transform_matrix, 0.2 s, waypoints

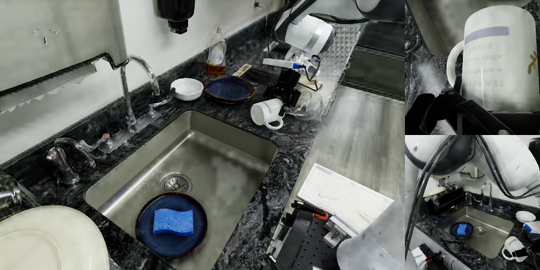R 423 -312 187, 0 58 -81, 87 -39 -29, 81. Camera 204 447 693, 43 -62 -65, -79 -61 5
matrix: 0.486 0.874 -0.004 0.423 0.712 -0.393 0.581 -0.312 0.507 -0.285 -0.814 0.187; gripper: 0.081

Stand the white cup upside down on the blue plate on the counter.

matrix: 0.492 0.871 -0.006 0.433 0.711 -0.397 0.580 -0.316 0.503 -0.290 -0.814 0.229; gripper: 0.041
